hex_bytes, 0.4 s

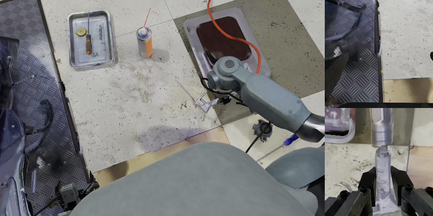R 217 1058 404, 7 100 7, 44 3 -90, 20. L -291 976 105, -26 58 77, 95 0 32, 101. Camera 1209, 0 94 33, 100 0 0

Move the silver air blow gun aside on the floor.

D63A1687485C89B5F5FFF800800800800800800000
